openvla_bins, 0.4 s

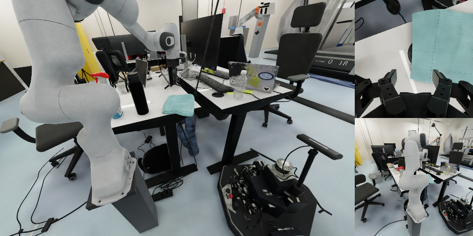R -15 -268 880, 8 81 58, -3 59 -81, 61. Camera 413, -8 -82 -57

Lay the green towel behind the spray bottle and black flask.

128 128 128 128 128 128 183
